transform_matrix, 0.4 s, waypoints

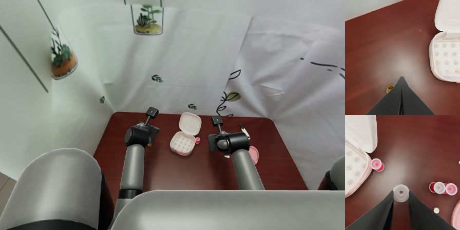R 484 -132 79, 57 11 -82, 19 -98 0, 19. L 518 149 104, 57 -31 -76, -47 -88 1, 0. Base. Camera 64 58 697, 69 0 -72, 0 -100 0
right matrix: 0.801 0.190 0.567 0.484 0.154 -0.982 0.111 -0.132 0.578 -0.001 -0.816 0.079; gripper: 0.019
left matrix: 0.674 -0.471 0.568 0.518 -0.354 -0.882 -0.311 0.149 0.648 0.008 -0.762 0.104; gripper: 0.000
base: 0.000 0.000 0.000

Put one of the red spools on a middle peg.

right matrix: 0.784 0.288 0.550 0.512 0.230 -0.958 0.173 -0.009 0.576 -0.009 -0.817 0.078; gripper: 0.013
left matrix: 0.674 -0.471 0.569 0.518 -0.354 -0.882 -0.311 0.149 0.648 0.008 -0.761 0.104
